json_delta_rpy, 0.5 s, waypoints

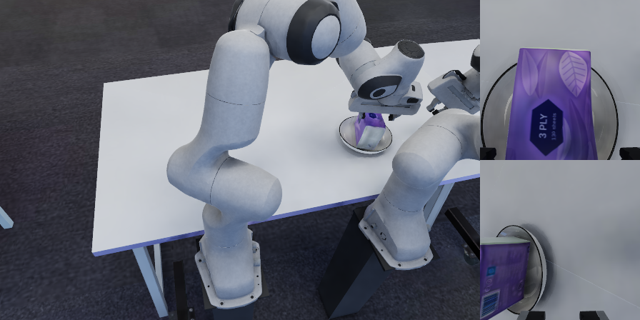R 266 -497 131, 13 58 -81, -17 -79 -59, 22. L 277 -298 132, 21 -11 -97, -34 -94 4, 77. Camera -426 304 827, 65 -14 -75, -21 -98 0

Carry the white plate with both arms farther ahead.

{"right": {"position": {"x": -0.9, "y": 34.9, "z": -24.8}, "rotation": {"roll": -0.4, "pitch": 0.5, "yaw": -3.1}, "grip": 0.29}, "left": {"position": {"x": 46.2, "y": 79.0, "z": 11.4}, "rotation": {"roll": -11.8, "pitch": 10.7, "yaw": -3.3}, "grip": 1.00}}
